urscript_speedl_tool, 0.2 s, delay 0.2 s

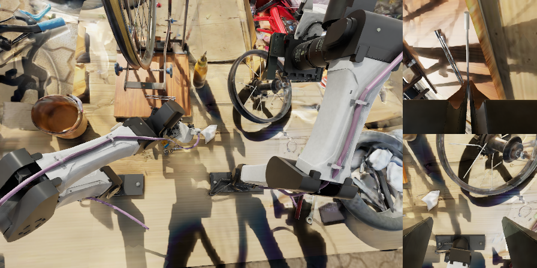R 269 425 288, -1 88 48, 100 1 1, 87. L -68 668 263, 19 79 58, -30 61 -73, 2. Camera 712, 12 96 26, 99 -12 0

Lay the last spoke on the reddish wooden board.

speedl(in_tool([0.000, 0.000, 0.000, 0.00, 0.00, 0.00]), a=5) # right
rq_move(0) # right
speedl(in_tool([-0.018, 0.008, 0.072, 0.21, -0.06, -0.17]), a=5) # left
rq_move(255) # left
